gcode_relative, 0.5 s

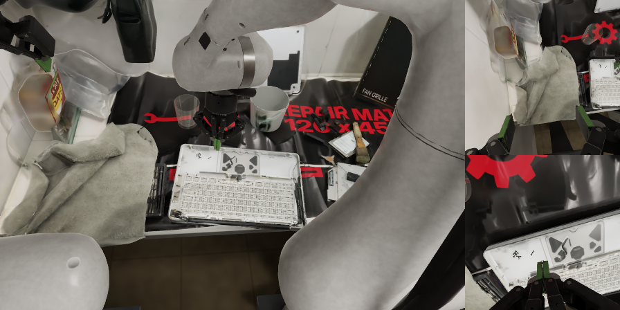R 437 -61 71, -15 5 -99, -28 -96 -1, 3. L 345 269 371, 43 -1 -90, -2 -100 0, 87. Camera -125 -5 694, 64 -11 -76, -10 -99 6

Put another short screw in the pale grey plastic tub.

T1 G91 G1 X42.2 Y-44.6 Z31.3 A-0.6 B-2.2 C-2.0 S0.0
